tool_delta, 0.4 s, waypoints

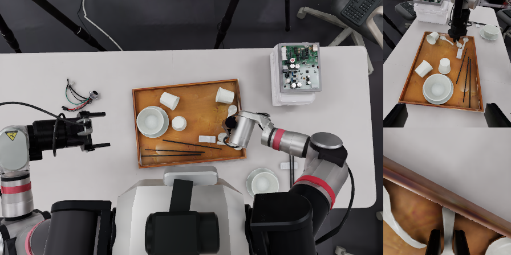R 172 1088 36, 0 100 0, 55 0 -83, 14. L -290 806 32, 81 57 12, 19 -7 -98, 88. Camera 1106, 0 100 5, 100 0 0

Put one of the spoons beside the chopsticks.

R501504464500500500486 L504499554498478539499
